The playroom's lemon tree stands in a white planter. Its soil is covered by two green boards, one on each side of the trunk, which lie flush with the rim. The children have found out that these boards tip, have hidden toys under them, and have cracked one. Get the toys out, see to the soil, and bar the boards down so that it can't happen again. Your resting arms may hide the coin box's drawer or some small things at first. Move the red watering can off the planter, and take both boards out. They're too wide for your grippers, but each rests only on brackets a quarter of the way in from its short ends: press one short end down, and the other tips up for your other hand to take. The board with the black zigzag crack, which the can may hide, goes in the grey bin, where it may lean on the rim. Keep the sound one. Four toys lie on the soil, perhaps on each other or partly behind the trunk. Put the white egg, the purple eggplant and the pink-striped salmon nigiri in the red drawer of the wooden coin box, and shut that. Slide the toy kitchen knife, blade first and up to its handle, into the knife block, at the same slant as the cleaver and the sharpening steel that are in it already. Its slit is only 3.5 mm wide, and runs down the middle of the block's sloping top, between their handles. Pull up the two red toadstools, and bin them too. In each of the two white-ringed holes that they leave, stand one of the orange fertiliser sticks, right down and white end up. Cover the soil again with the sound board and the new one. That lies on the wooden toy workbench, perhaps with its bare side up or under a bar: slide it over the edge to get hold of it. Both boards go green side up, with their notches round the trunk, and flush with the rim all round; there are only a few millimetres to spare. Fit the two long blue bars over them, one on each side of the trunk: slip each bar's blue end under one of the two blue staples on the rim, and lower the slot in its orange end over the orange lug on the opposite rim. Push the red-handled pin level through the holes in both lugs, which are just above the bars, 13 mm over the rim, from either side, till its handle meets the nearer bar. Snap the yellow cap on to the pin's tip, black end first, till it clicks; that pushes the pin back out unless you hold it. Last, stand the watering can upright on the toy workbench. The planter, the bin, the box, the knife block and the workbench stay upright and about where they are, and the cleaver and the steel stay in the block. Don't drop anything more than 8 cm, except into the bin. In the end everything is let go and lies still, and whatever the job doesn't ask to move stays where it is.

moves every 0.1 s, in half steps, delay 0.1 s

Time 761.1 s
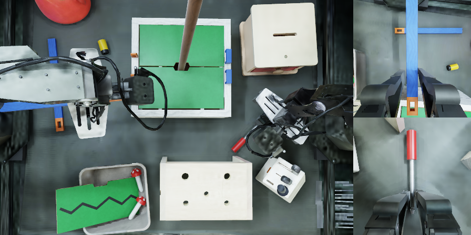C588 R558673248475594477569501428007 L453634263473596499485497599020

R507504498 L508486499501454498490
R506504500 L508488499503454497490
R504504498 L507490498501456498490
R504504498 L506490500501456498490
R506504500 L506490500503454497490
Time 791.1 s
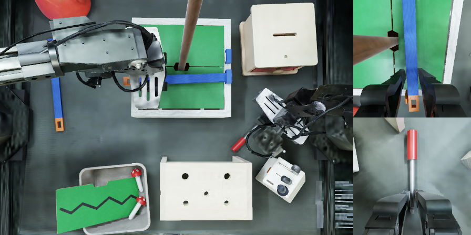C588 R558673248475594477569501427007 L491645274506600498503498400020

L510486519504504493490
L510484519504504493490
L508486518505504494490
L508484518505502494490
L508484518505502494490
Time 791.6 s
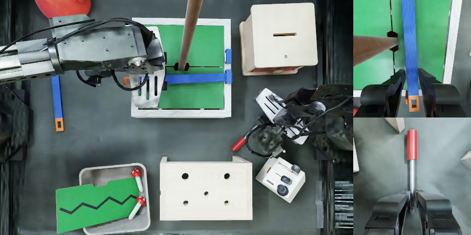C588 R558673248475594477569501427007 L491645274507600497502497400020

L510484519505502494490
L508484518505502494490
L510484519505502494490
L510484519505502494490
L510484519505502494490
L508486518505502494490
L508484518505502494490
L508486518504500493490
L508486518504500493490
L508484512505498494490
L507484511504494495490
L508482507504492495490
L509482505504492495490
L507484504502492494490
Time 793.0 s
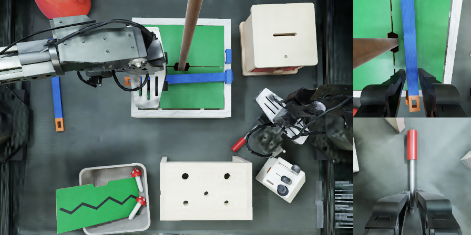C588 R558673248475594477569501427007 L492645274507600498502498400020

L506484502502490494490
L504484501502490494490
L504484501502492494490
L503482505501494496490
L502476507501496496490
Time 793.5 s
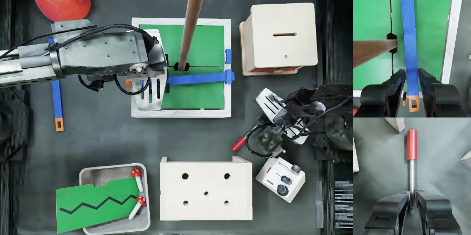C588 R558673248475594477569501427007 L492645273508600499505499400020

L502478510501496496490
L505476510502496494490
L506478508502496494490
L505478510502494494490
L503478508502494494490
L505478507502496494490
L505478507502496494490
L505478507502494494490
L506478508501496493490
L505478507501496493490
L505478507501496493490
L503480508501496496490
L503478508502496494490
L505478507501496493490
L505476507501496493490
L503472508500496494490
L505470510500496494490
L505466510502494494490
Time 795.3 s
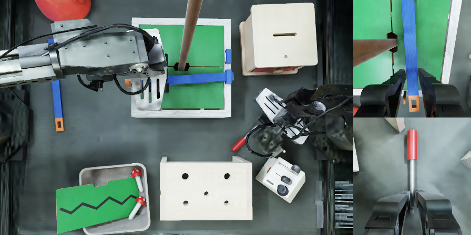C588 R558673248475594477569501427007 L492644273507600499505499400020

L507468511502494494490
L506470508501496493490
L506472508501496493490
L506474508501496493490
L506476508501496493490
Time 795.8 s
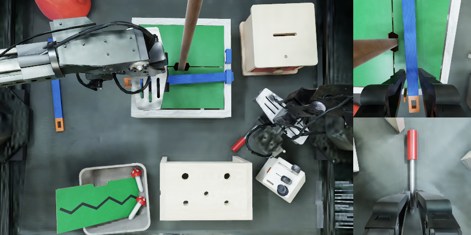C588 R558673248475594477569501427007 L492643273506600499505499400020

L505476510501496493490
L507474511502496491490
L505474510502496491490
L505476510501496493490
L506476508501496493490
L505476507501496493490
L505474510501496493490
L503476508501496493490
L506476508501496493490
L506476508501496493490
L505476512501498493490
L505476515501502493490
L506474518501502493490
L507476516501502493490
L507478516501502493490
L507480514501502493490
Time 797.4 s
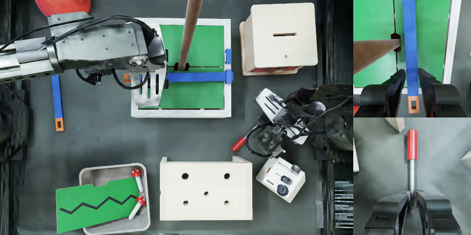C588 R558673248475594477569501427007 L492642275507600499501499400020

L507480514501500493490
L508480512502500494490
L508480512501500493490
L508482512500500494490
L508482512
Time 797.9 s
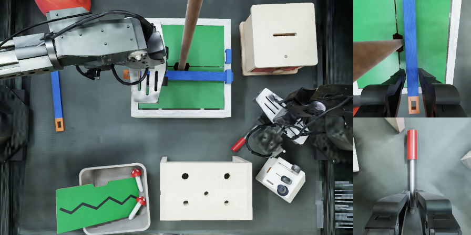C588 R558673248475594477569501427007 L492642276507600499498499400020

L508482509501498496490
L506484508502496494490
L506486508502496494490
L506484508501498493490
L505484507501498496490
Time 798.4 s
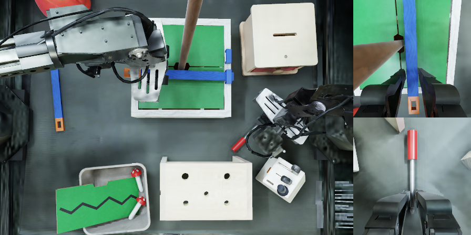C588 R558673248475594477569501427007 L492642277507600499497499400020

L506484505501496496490
L503486505
L506486505501498496490
L505486507501496496490
L506486505501496496490
L506486505501496496490
L506486505501498496490
L506490505501496496490
L506494505500496494490
L505500507501496496490
L502502504
L500504503
L499504504
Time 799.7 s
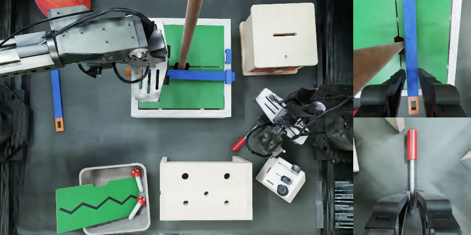C588 R558673248475594477569501427007 L493642277508600499497499400020

L499504504
L496504505
L497506503
L496508505
L496508505
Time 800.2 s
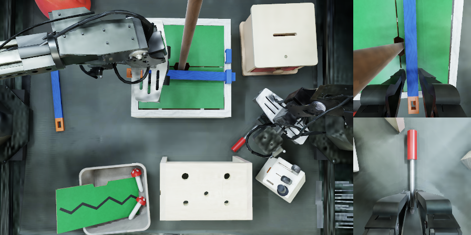C588 R558673248475594477569501427007 L493644277509600499497500400020

L496510505
L496512505
L496512505
L495518503
L496520502
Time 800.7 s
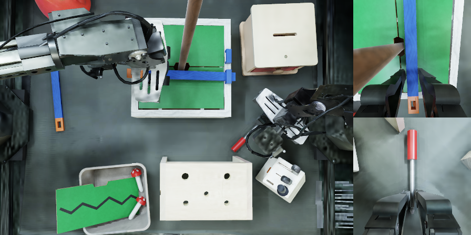C588 R558673248475594477569501427007 L493644277510599499497500400020

L497518503
L497518503
L497518503
L495518503
L497518503
L497518503
L497518503
L497518503
L497518503
L497518503
L497518503
L497518503
L497518503
L496512502
L495508503
L495504503
L493504502499494502490
L494506500499494502490
L494504500499494502490
L494506500499494502490
L493506499499492502490
L493506499499492502490
L494504498499492502490
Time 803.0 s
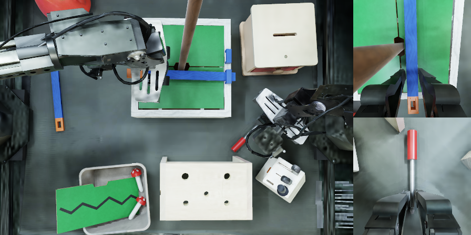C588 R558673248475594477569501427007 L493644277511599500498500400019

L494504498499494502490
L493504496499494502490
L493506496
L493510496
L494512498
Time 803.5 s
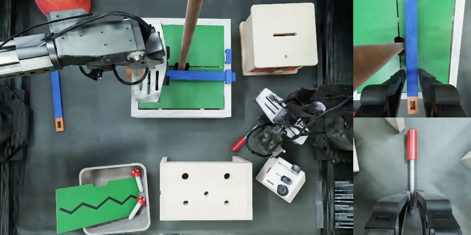C588 R558673248475594477569501427007 L493644277511599500499500400019

L494516498
L493516496
L491516498
L494516498
L493516496
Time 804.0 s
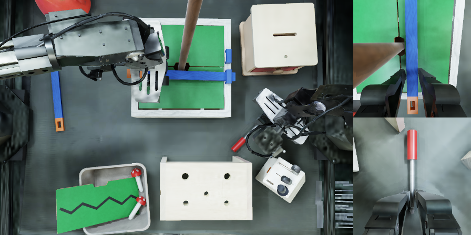C588 R558673248475594477569501427007 L493644277511599500500500400019

L493516499
L493516496
L493514496
L493516496
L494514498
L493514496
L493514499
L494514498
L494514498
L491516498
L493514496
L494510498
L494504498
L494500498
L494498500500498503490
L499490502
L499486502
L502482501
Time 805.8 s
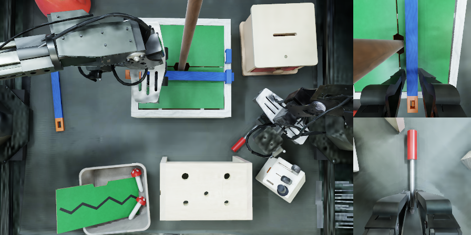C588 R558673248475594477569501427007 L492645277509600499500499400019

L503480503
L503480503
L504480501
L504482501
L504484501
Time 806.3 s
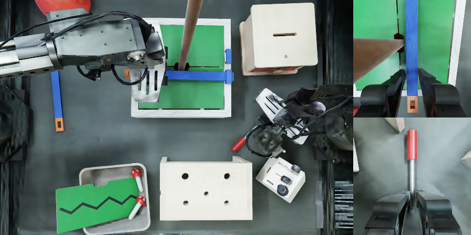C588 R558673248475594477569501427007 L492644277508600499500499400019

L506484502
L506484502
L506484502
L504486501
L506486502
L504486501
L507486501
L506488502
L504486501
L504486501
L504486501
L504486501
L506486502
L506488502
L506490500
L506492502
L506494500
L504496501
L506498500
L503502500
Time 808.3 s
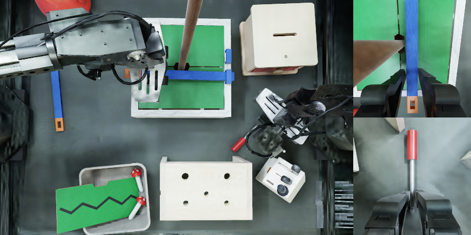C588 R558673248475594477569501427007 L492644277509600499500499400019

L500504500
L500508497
L498510499
L497512500
L497512500
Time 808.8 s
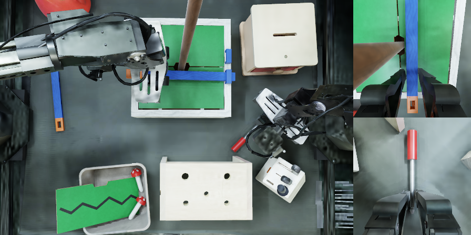C588 R558673248475594477569501427007 L493644277510599500500499400019

L497514500
L497518500
L497518500
L497518500
L497516500
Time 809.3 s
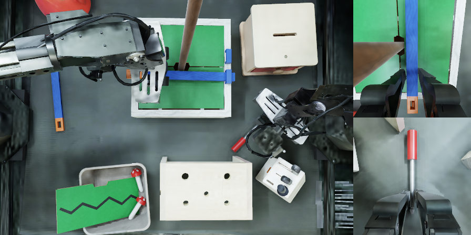C588 R558673248475594477569501427007 L493645277511599500500500400019

L497516500
L497518500
L497516500
L497518500
L496518502
L497518500
L497516500
L497516500
L497516500
L497518500
L497516500
L494514500
L492510501
L490508499
L490506499
L489504501
L489506501
L489504501
L489502501
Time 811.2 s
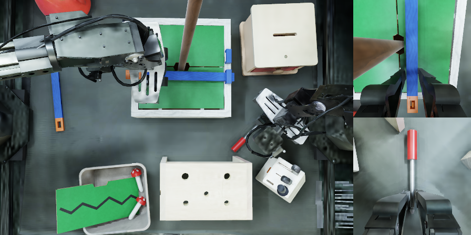C588 R558673248475594477569501427007 L492645277510599500500500400019

L492502501
L492504501
L492506501
L493508502
L492508501
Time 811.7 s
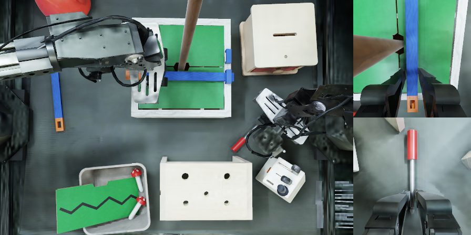C588 R558673248475594477569501427007 L492646277511599500500500400019

L493506502
L493504502
L493504502
L492504501
L492504501
L493502502
L494502500
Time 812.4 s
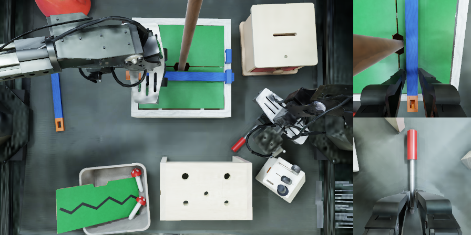C588 R558673248475594477569501427007 L492647277511599500500500400019

L493502502
L493502502
L493502502
L493502502
L494502500
L493502499
L493502502
L493502502
L494506500
L494512500
L493516499
L493518499
L496516499
L496512499
L496508499
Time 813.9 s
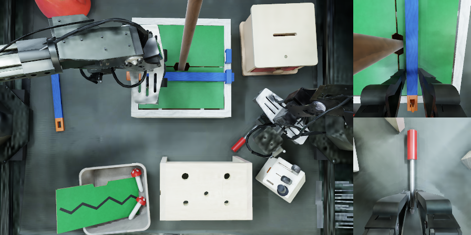C588 R558673248475594477569501427007 L492648277511599500500500400019

L496508499
L496508499
L496506499
L496508499
L496506499
L496508499
L496508499
L496508499
L496508499
L496508499
L496506499
L496506499
L496506499500500503520
L494506500500500503520
L486480501499498502516
L480450502
L474428499501506498500
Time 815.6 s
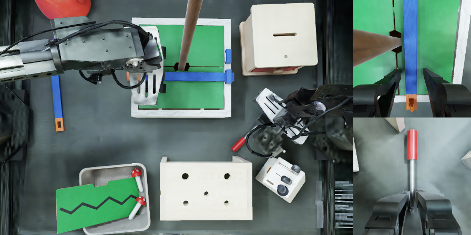C588 R558673248475594477569501427007 L490649276508600499500499400037

L473414498503514497500
L477430493505528497500
L484446489507538495500
L486462485507542495500
L484470481505544497500
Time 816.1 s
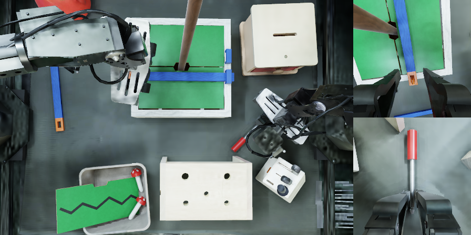C588 R558673248475594477569501427007 L484639276506600501482502402037

L483476477506546500500
L481476479506546500500
L480478477506546500500
L481478479507546498500
L480480480506546500500
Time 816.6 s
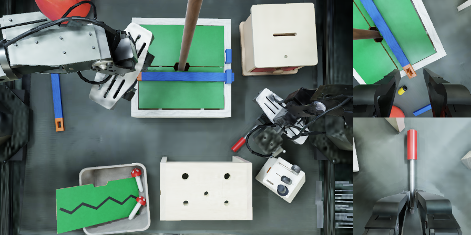C588 R558673248475594477569501427007 L479637272505600502449504414037

L480482480506548500500
L479486482506548500500
L479488482507546501500
L482490482506546500500
L480490483506546500500
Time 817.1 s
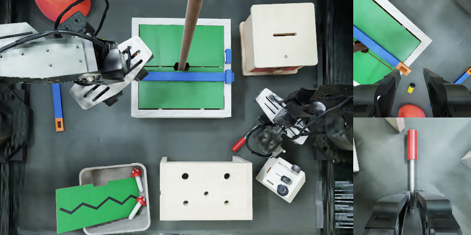C588 R558673248475594477569501427007 L474636269503600505422505438037

L479492485504546501500
L480494483504546501500
L480498483504548501500
L479498485506548500500
L480500486507546501500
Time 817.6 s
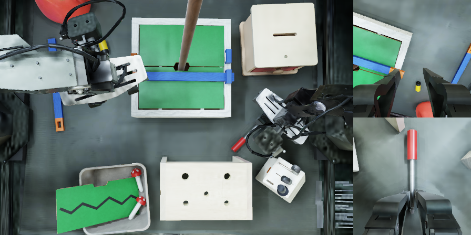C588 R558673248475594477569501427007 L468638267501600507405503470037

L480498486506546500500
L482498487504548501500
L481500489504546501500
L481502489504546501500
L479502487504546501500
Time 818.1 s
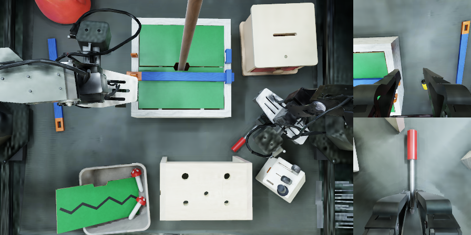C588 R558673248475594477569501427007 L463640265500600509400500505037

L479502490505546504500
L481502489503548503500
L481502492503548503500
L481504492503546503500
L481504492504546501500
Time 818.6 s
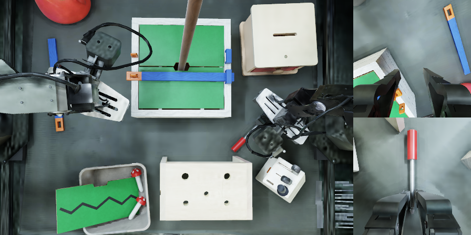C588 R558673248475594477569501427007 L458642263499599511409495541037

L481504492503546503500
L481502492503546503500
L481502492503546503500
L482504493503548503500
L482504493503548503500
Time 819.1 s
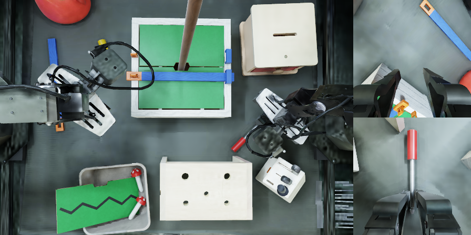C588 R558673248475594477569501427007 L452645262499599513429490570037

L482504493503546503500
L482504493502546504500
L481506494503546505500
L483506496503546505500
L484506494502546504500
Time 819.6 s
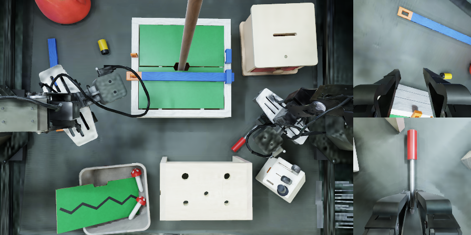C588 R558673248475594477569501427007 L447647262498599516459485590037

L484506494502546504500
L483506496502546504500
L481506494502546504500
L483508496502546504500
L483508496502546507500
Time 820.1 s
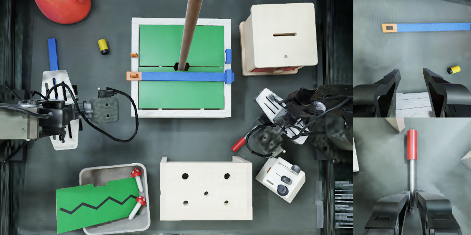C588 R558673248475594477569501427007 L442650261498598518494482598037

L483508496502546507500
L483508496502546507500
L484508497502546507500
L484508497500546506500
L484510497499546507500
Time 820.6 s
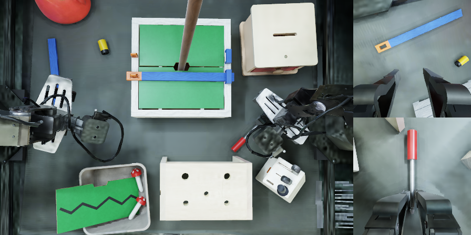C588 R558673248475594477569501427007 L437652261497598520531482593037

L483510496501546508500
L483510496502546507500
L483510496502546507500
L484510497501546508500
L484512497501546508500
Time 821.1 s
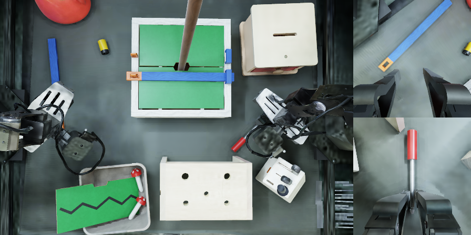C588 R558673248475594477569501427007 L432655261497597522563485576037

L484512497501546508500
L484512497499546510500
L484512497499546510500
L483512498499544510500
L486510498499540507500
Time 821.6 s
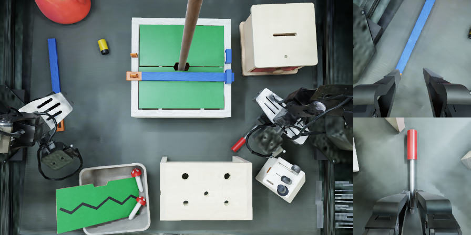C588 R558673248475594477569501427007 L428658261496597524587492549037

L486510498499538507500
L488510495500534506500
L491510495500528506500
L493508496500524506500
L494508498500520506500
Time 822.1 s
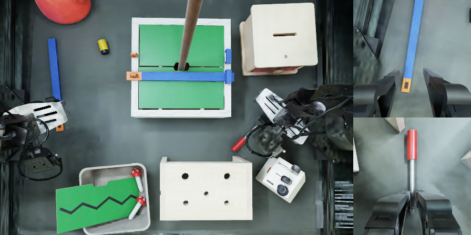C588 R558673248475594477569501427007 L424660261496597525597497526037

L496512499499518504500
L498514499500516503500
L497516500499512502500
L497518500499510502500
L500514500499506502500
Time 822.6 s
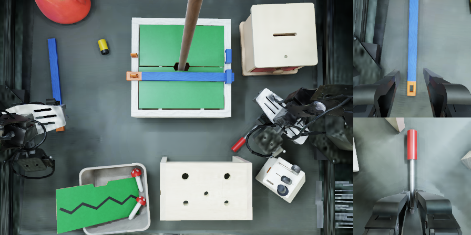C588 R558673248475594477569501427007 L423662261497597526599499514037

L499514502
L500514503
L500512503
L500512503
L500512503
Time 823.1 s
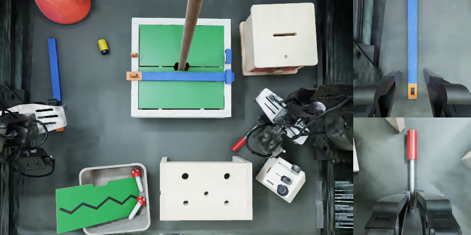C588 R558673248475594477569501427007 L423665262497597526599500512037

L500514503
L500514503
L500508503
L499506502
hold
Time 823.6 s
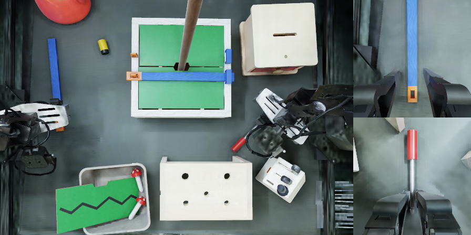C588 R558673248475594477569501427007 L423667262497597526599500511037

hold
L500506500
L500510503
L502508501
L499504502
hold
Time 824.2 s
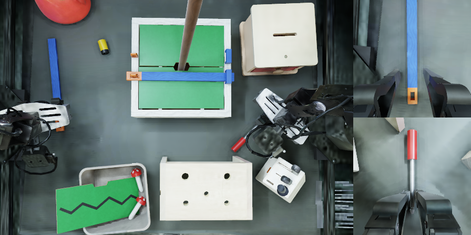C588 R558673248475594477569501427007 L423668263497597526599500511037

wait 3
L500500503
L502500504
L499506504
L500512506
L500514506
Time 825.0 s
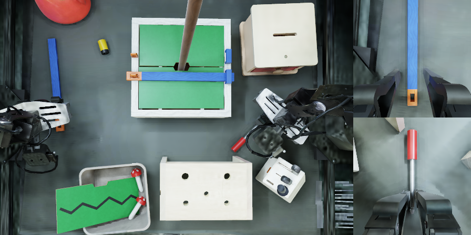C588 R558673248475594477569501427007 L423669263497597525599500513037

L500514506
L499512504
L500510503
L500510503
L500510503
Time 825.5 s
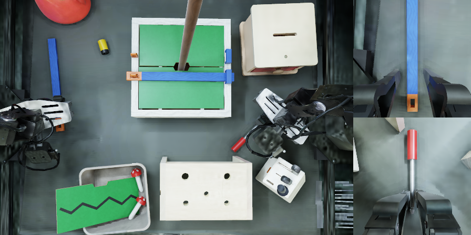C588 R558673248475594477569501427007 L423671264497597525599500512037

L500510503
L499510502
L499508502
L499504502
hold
